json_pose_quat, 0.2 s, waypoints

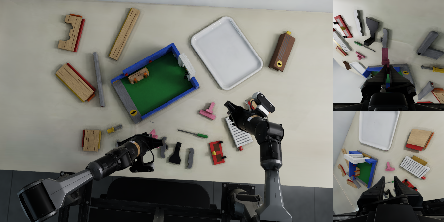R 292 -244 178, 32 27 -91, -54 -74 -41, 27. L 199 44 101, 35 -31 -88, -9 93 -36, 9. Camera 127 -26 1315, 14 1 -99, 7 -100 0
{"right": {"position": [0.292, -0.244, 0.178], "rotation": [0.184, -0.925, 0.313, -0.113], "gripper": 0.027}, "left": {"position": [0.199, 0.044, 0.101], "rotation": [0.169, -0.079, 0.967, -0.172], "gripper": 0.009}}

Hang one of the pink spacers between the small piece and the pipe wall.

{"right": {"position": [0.299, -0.185, 0.182], "rotation": [0.276, -0.814, 0.510, 0.020], "gripper": 0.026}, "left": {"position": [0.241, 0.022, 0.129], "rotation": [0.163, -0.266, 0.879, -0.362], "gripper": 0.000}}
